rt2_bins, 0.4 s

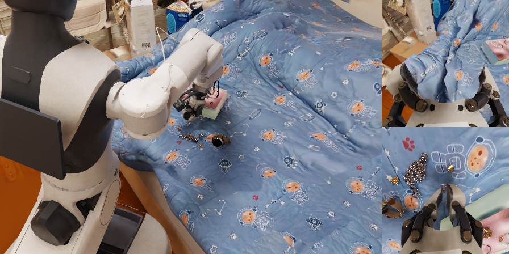R 449 -174 41, -28 22 -94, 62 78 0, 6. L 456 230 216, 95 -17 -25, -17 -99 3, 126. Camera -601 -613 1041, 68 28 -67, 38 -93 0

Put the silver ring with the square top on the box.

0 132 130 169 122 122 125 255 128 128 128 128 128 128 0
